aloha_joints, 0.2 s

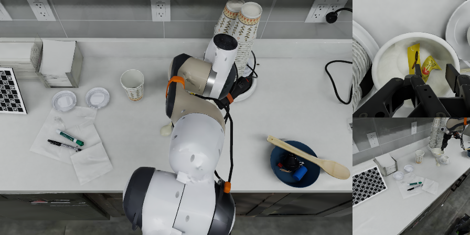R joints -21 35 6 -83 1 120 -59, 696 -190 99, 4 6 -100, -67 74 2, 38. Camera 122 -73 1075, 46 -1 -89, 0 -100 1
[-0.368, 0.602, 0.105, -1.450, 0.023, 2.087, -1.025, 0.43]

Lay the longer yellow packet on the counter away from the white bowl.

[-0.345, 0.686, 0.094, -1.308, -0.032, 2.001, -1.063, 0.43]
